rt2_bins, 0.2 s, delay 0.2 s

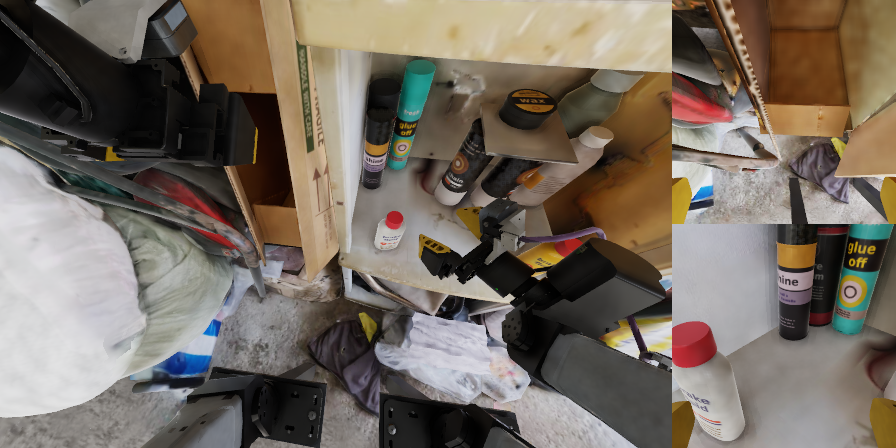R 307 -141 110, 77 61 -19, 62 -78 1, 85. L 271 189 302, 47 -1 -89, 0 -100 1, 93. Camera 108 12 454, 48 10 -87, 11 -99 -6

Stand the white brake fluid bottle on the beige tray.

0 125 132 121 129 128 134 20 128 128 128 128 128 128 0
